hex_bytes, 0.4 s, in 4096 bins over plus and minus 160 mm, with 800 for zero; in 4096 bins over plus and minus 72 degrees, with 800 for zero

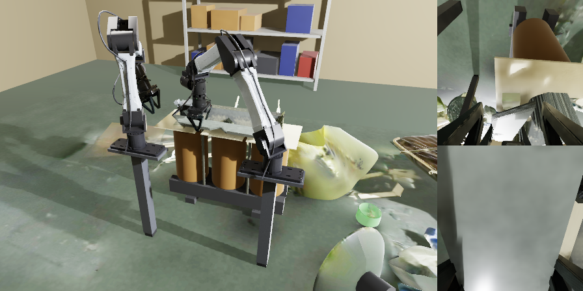R -78 538 1151, 1 100 4, 31 -4 95, 76. L -279 489 1211, 37 93 -10, 23 1 97, 59. Camera 986, 0 49 87, 100 0 0

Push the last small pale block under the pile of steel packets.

80B7ED80080B8087F5A1E806800803800800800642
